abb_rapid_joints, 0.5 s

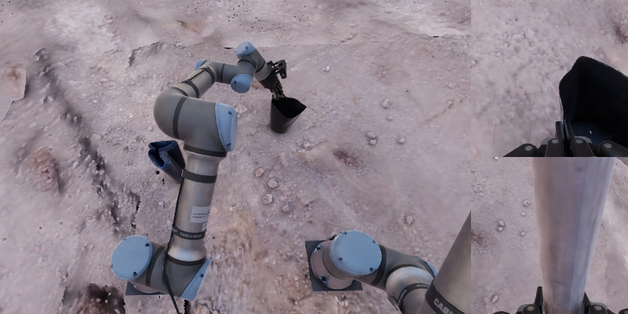R joints -112 -52 -84 -94 79 -38, 179 -580 715, 50 -42 -76, 5 -86 51, 34. L joints -107 -142 -61 -58 54 75, 708 -209 147, -6 -59 -81, -100 8 2, 5. Camera -143 7 1046, 52 1 -86, -2 -100 -2
T_ROB_R: MoveAbsJ [-112.4,-52.5,-84.0,-94.2,78.7,-38.2], vmax, fine, tool0;
T_ROB_R: g_MoveTo 33.9;
T_ROB_L: MoveAbsJ [-106.6,-142.4,-61.2,-58.5,54.4,74.9], vmax, fine, tool0;
T_ROB_L: g_MoveTo 4.6;

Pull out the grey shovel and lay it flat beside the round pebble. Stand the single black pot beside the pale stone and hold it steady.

T_ROB_R: MoveAbsJ [-110.6,-54.2,-80.9,-99.3,76.1,-39.0], vmax, fine, tool0;
T_ROB_R: g_MoveTo 0.0;
T_ROB_L: MoveAbsJ [-106.5,-142.7,-61.6,-58.0,54.4,74.9], vmax, fine, tool0;
T_ROB_L: g_MoveTo 0.0;
